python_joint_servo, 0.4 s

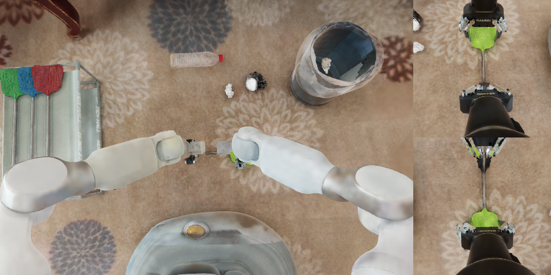R joints -7 60 -73 70 16 -39 -32, 392 -177 21, 1 -3 -100, 100 -3 1, 91. L joints 0 -73 86 -64 -46 22 18, 393 -16 21, 0 -29 -96, -100 0 0, 5. Camera 309 -32 1063, 14 -2 -99, -4 -100 1
right.servo_j([-0.116, 1.047, -1.279, 1.226, 0.277, -0.679, -0.566])
right.gripper.move(0.091)
left.servo_j([0.003, -1.272, 1.501, -1.121, -0.807, 0.379, 0.317])
left.gripper.move(0.005)

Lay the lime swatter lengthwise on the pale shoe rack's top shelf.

right.servo_j([-0.108, 1.011, -1.281, 1.249, 0.276, -0.633, -0.576])
right.gripper.move(0.101)
left.servo_j([0.003, -1.278, 1.494, -1.128, -0.809, 0.364, 0.317])
left.gripper.move(0.000)
